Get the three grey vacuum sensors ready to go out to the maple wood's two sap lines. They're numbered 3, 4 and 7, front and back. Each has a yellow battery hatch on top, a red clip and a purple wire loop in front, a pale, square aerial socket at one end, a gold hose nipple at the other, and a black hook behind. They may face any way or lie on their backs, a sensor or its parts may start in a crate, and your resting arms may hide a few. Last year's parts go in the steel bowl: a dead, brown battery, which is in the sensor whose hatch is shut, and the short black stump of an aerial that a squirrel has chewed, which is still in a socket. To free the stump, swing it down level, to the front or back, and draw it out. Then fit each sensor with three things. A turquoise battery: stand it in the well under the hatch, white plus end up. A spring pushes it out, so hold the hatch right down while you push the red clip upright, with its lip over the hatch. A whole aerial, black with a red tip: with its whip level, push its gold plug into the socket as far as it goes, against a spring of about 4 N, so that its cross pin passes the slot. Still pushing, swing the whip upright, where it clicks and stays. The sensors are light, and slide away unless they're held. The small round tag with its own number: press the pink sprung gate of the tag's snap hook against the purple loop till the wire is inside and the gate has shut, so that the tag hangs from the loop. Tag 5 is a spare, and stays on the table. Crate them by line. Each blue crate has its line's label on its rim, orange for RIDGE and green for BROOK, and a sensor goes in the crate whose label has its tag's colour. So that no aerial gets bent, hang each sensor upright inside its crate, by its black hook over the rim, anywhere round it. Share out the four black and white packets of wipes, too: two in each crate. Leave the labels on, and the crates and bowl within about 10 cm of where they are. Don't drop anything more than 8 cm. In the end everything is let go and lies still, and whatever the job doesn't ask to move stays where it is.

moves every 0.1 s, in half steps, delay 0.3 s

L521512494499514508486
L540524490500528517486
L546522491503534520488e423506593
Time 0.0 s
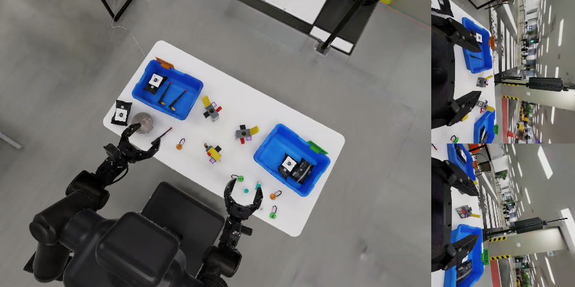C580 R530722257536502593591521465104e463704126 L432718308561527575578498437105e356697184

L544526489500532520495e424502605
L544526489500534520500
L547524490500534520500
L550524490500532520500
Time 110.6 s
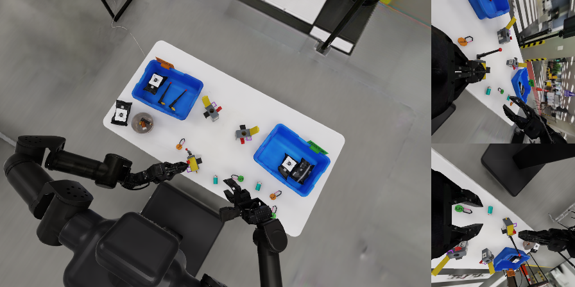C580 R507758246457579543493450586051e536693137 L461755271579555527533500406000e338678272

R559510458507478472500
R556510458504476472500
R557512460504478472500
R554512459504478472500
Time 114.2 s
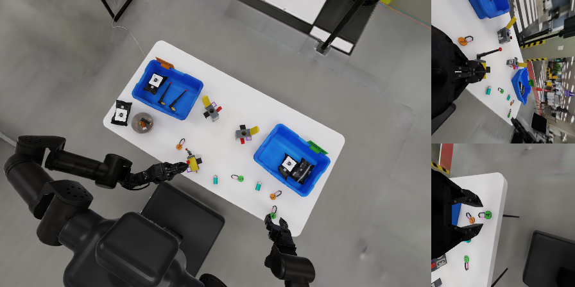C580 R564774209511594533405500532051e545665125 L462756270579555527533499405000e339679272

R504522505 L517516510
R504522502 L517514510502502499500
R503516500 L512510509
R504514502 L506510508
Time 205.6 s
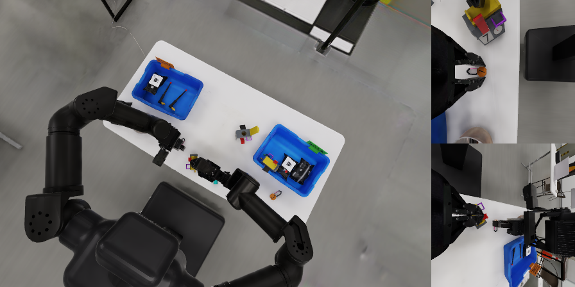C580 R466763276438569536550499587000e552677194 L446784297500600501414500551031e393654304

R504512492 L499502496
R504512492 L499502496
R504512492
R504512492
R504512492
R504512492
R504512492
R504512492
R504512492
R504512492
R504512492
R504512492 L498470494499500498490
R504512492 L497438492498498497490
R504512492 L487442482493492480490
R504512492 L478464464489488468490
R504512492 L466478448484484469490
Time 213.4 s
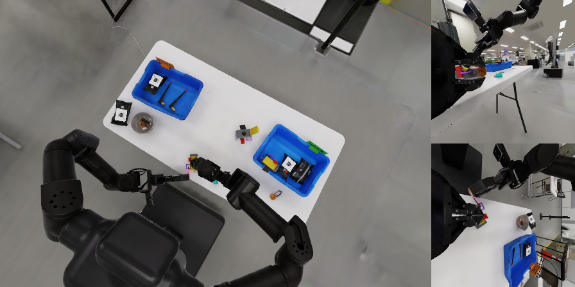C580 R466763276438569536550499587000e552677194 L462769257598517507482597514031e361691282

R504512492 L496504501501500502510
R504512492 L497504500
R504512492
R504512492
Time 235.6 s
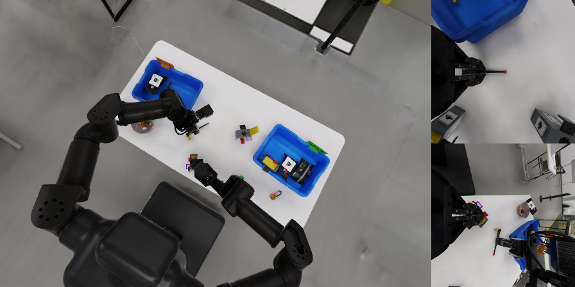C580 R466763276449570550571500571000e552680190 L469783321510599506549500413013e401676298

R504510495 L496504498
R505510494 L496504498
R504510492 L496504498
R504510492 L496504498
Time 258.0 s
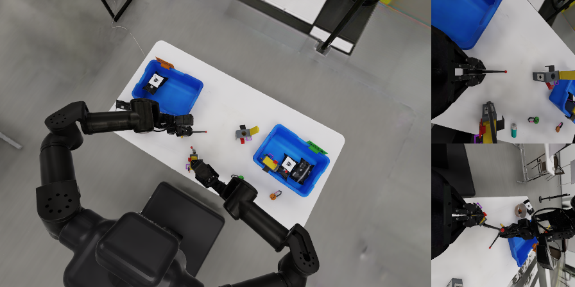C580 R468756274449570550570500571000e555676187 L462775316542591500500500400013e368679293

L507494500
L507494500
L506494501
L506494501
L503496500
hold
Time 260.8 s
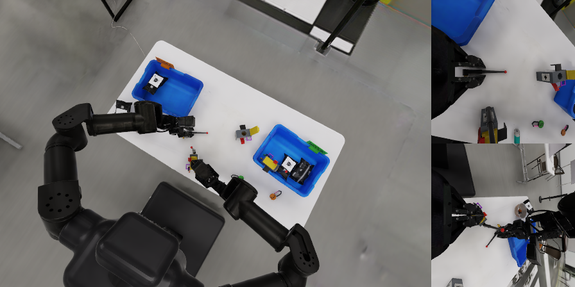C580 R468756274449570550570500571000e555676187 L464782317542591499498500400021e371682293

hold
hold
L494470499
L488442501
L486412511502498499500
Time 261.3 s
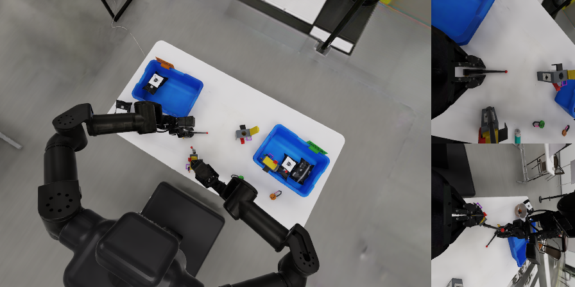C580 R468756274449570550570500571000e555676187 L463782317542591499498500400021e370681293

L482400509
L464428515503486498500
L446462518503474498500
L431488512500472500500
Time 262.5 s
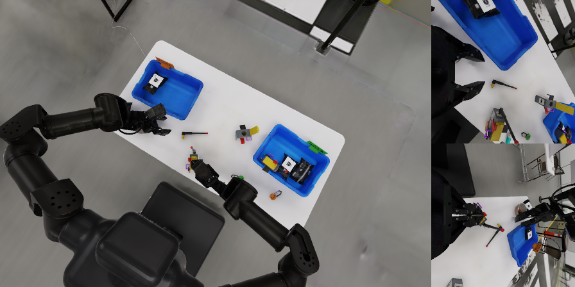C580 R468756274449570550570500571000e555676187 L434762323539591516537501407066e344666284

L432502513500472500500
L431506512500472500500
L431506512500472500500
L431508512500474500500
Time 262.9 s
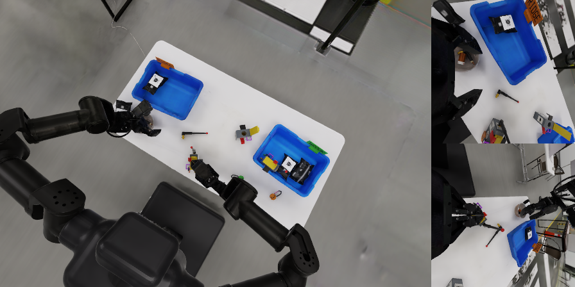C580 R468756274449570550570500571000e555676187 L420761326535590525556501417098e337658278

L431508512500474500500
L430508513500472500500
L428508514500470500500
L428512514500470500500
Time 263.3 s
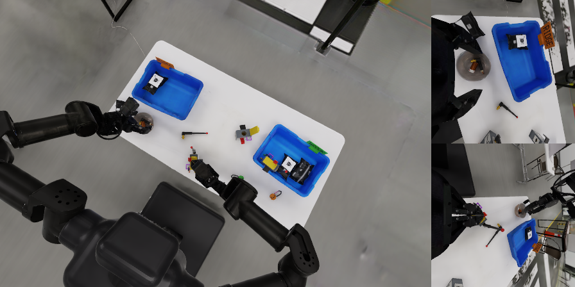C580 R468756274449570550570500571000e555676187 L406762329530590532571501430098e333651274

L429512516500472500500
L429512516501472502500
L428512517501472502500
L458510507500484500500e501486502
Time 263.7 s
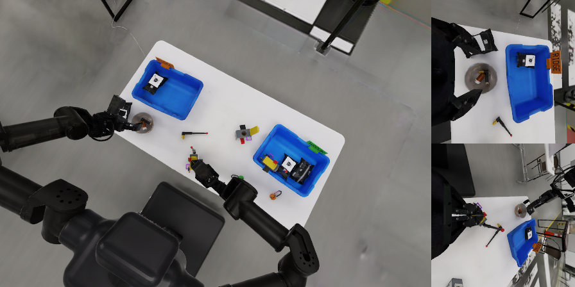C580 R468756274449570550570500571000e555676187 L392764332524589538585500447098e330647271

L462510509500486500500e504490505
L463510510500482500500
L457510512501482502500
L475506506500490500500
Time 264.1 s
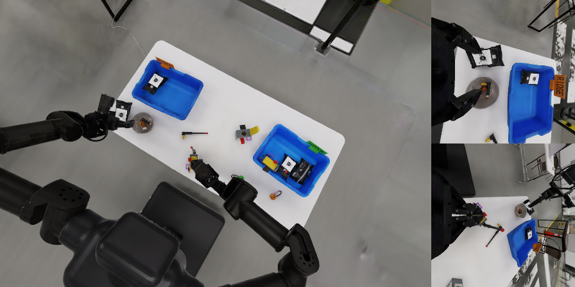C580 R468756274449570550570500571000e555676187 L381766335517589542592501461098e330644270

L479506506500492500500
L479506508502492499500
L479508506500492500500
L484508505500492500500
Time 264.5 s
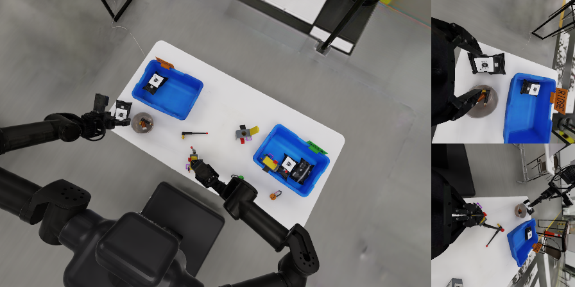C580 R468756274449570550570500571000e555676187 L374767336513589543596501470098e330644270

L486506505500492500500
L485508504500494500500
L486506505500494500500
L488506504
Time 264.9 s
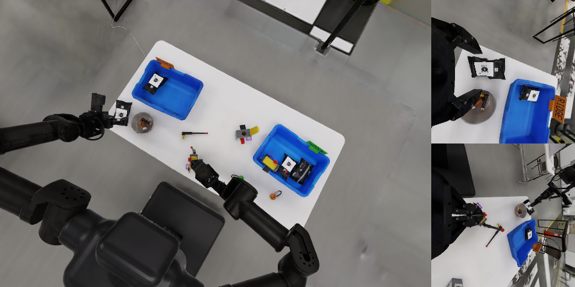C580 R468756274449570550570500571000e555676187 L371768338510589544597501476098e330644270

L494504505
hold
hold
hold
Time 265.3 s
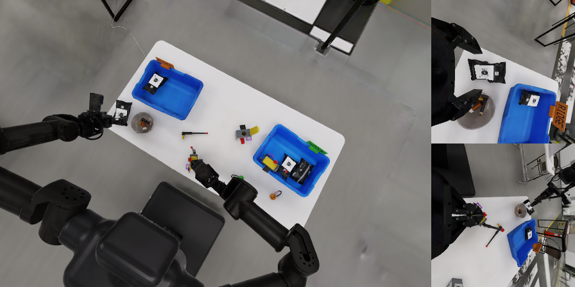C580 R468756274449570550570500571000e555676187 L368769338509589544598501479098e330644270

hold
L502516509502512499500
L503530518502528499500
L498536514500518500500
L497530512
L503524508
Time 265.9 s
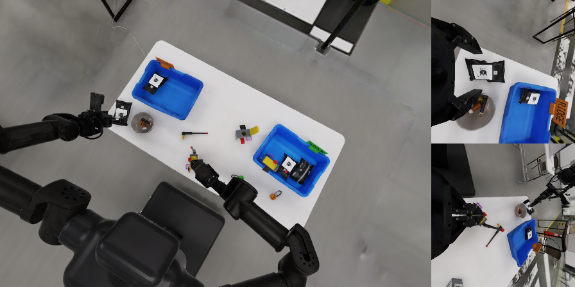C580 R468756274449570550570500571000e555676187 L369773340514589544595500469098e330647271

L502520506
L501516504
L501514504
L501508504
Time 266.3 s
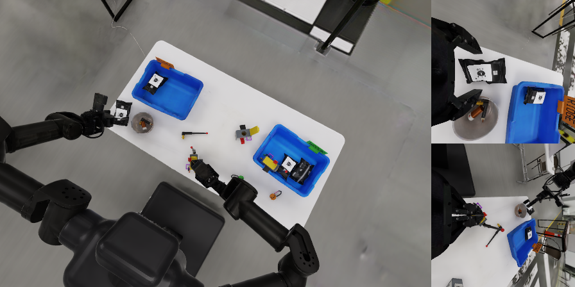C580 R468756274449570550570500571000e555676187 L369778342515589543595500468098e331652272

L500508503
L500512503
L501512504
L500506503500500500460
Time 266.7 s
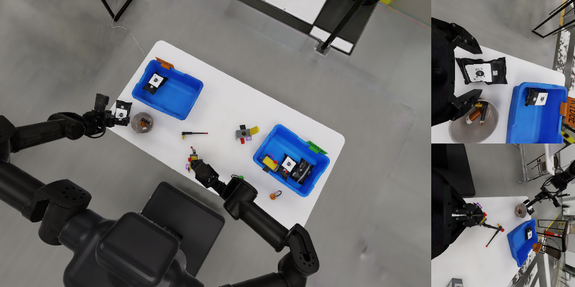C580 R468756274449570550570500571000e555676187 L369780342515589544595500468098e332654273

L500502503500500500460
L500500500500500500460
L503500500500500500460
L503500500500500500460
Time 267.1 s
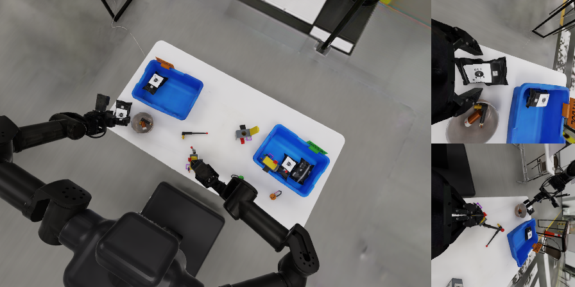C580 R468756274449570550570500571000e555676187 L369782343515589544595500468084e332656273

L500500500500500500460
L500500500500500500460
L501500502500500500460
hold
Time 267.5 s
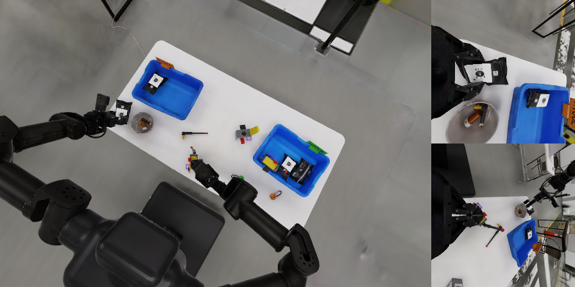C580 R468756274449570550570500571000e555676187 L369782343515589544595500468061e332656273

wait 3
L500466500
L500432500
L514402515
L530396517502504499490
L552408529502506499490
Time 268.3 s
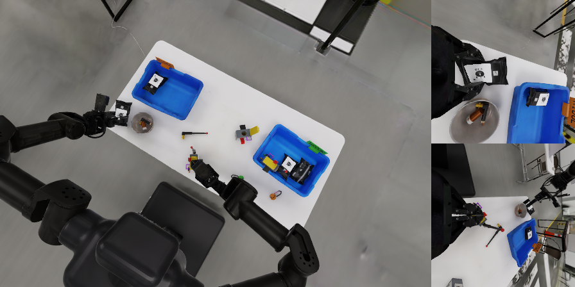C580 R468756274449570550570500571000e555676187 L368776342514589543595500468061e331652272

L560422537
L566442535503504498490
L562456533503504498490
L560470530502504499490
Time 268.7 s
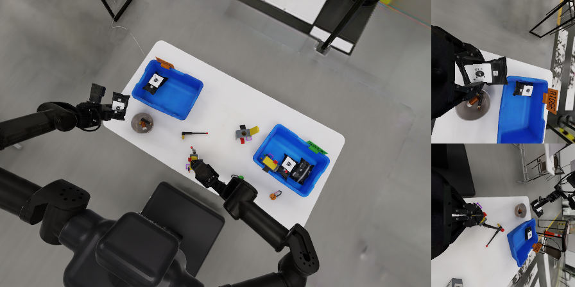C580 R468756274449570550570500571000e555676187 L375761345514590542594501466061e330644270

L559472536
L559476536
L562478536502502499490
L562482536
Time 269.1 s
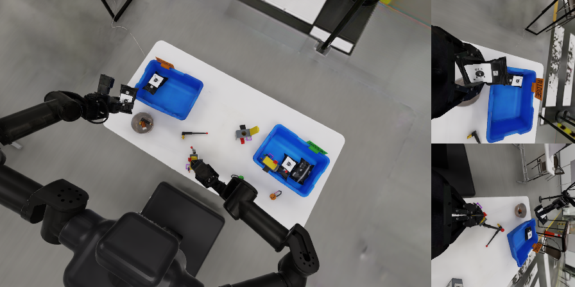C580 R468756274449570550570500571000e555676187 L387753351516589542593501463061e332648273

L560486537502502499490
L562492536500504497490
L562492536
L558496537
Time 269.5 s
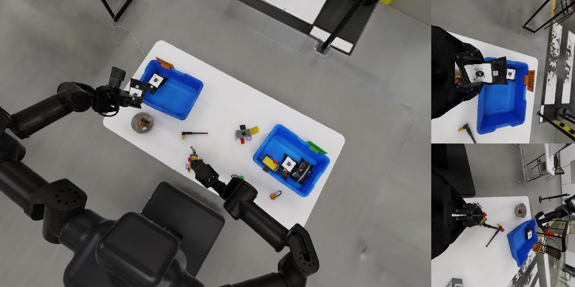C580 R468756274449570550570500571000e555676187 L400750357516589542592501462061e337657279

L559500536502502499490e552554526
L559506536e555552524
L558512534502502499490
L554518532
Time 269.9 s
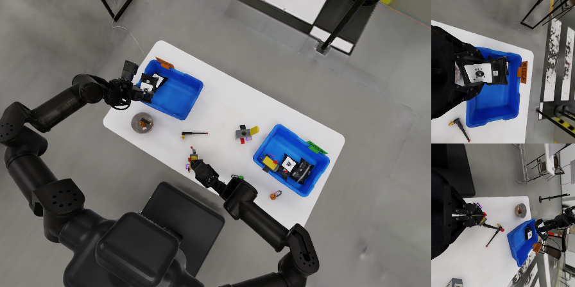C580 R468756274449570550570500571000e555676187 L412750364518589541592500460061e346667285

L554522529
L532514516
L525516514499502498490
L523522518
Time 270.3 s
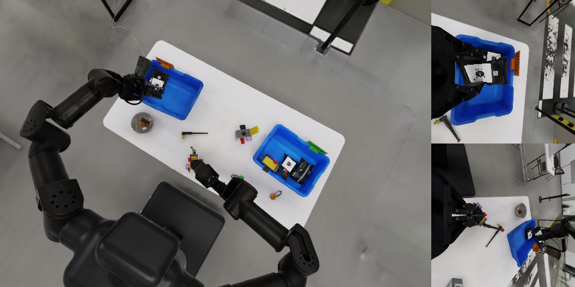C580 R468756274449570550570500571000e555676187 L424754370519589542591501458061e358675290

L527524512
L514514509
L509512508502502499490
L506516508
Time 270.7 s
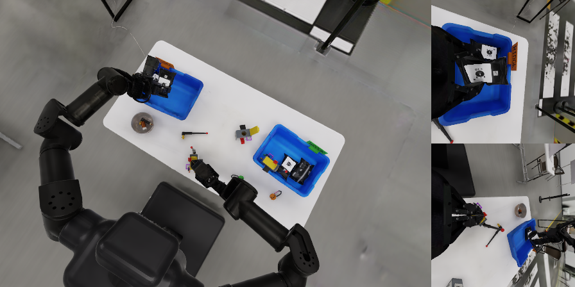C580 R468756274449570550570500571000e555676187 L430758373519589541590500457061e365678292

L506518505
L505514504
L506512505
L505512506
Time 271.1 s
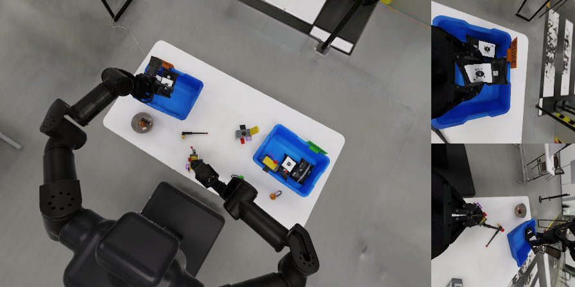C580 R468756274449570550570500571000e555676187 L433762374520589541590500456061e369679293

L504512505
L504510505
L502504503
hold
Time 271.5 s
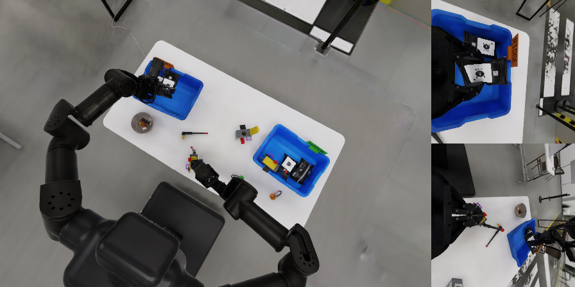C580 R468756274449570550570500571000e555676187 L434765375520589541590500456061e371680293

L500498503
hold
hold
hold
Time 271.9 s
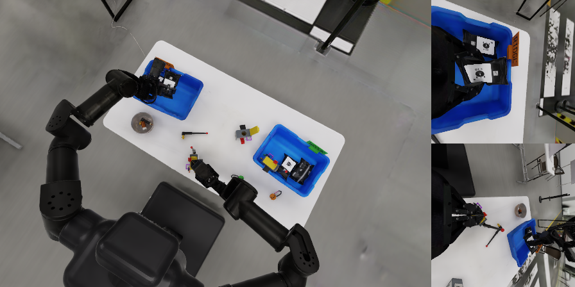C580 R468756274449570550570500571000e555676187 L434766375520589541590500456061e372681293

hold
L500522503
L502540503
L500536497
L500532497
L501530502
L500532497
L500526497498502501490
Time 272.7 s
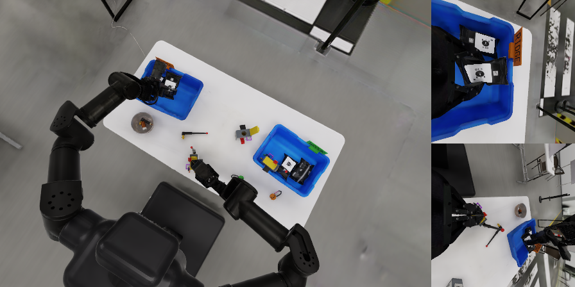C580 R468756274449570550570500571000e555676187 L435771376521589542590500456061e374683293

L499516498
L500512500
L500512500
L500512497
